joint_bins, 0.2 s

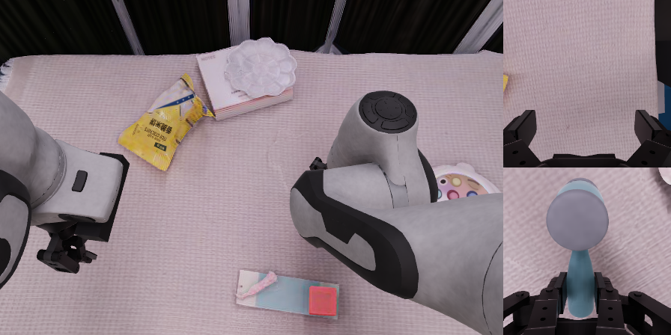R joints 15 10 0 -139 0 150 0, 482 -121 107, 2 1 -100, -49 -87 -2, 24. L joints -1 -41 0 -154 0 113 46, 328 248 311, 0 0 -100, -100 2 0, 85. Camera 217 8 830, 39 6 -92, 11 -99 -2

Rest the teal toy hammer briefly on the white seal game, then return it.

125 126 127 128 128 126 125 0 128 128 128 128 128 128 128 255
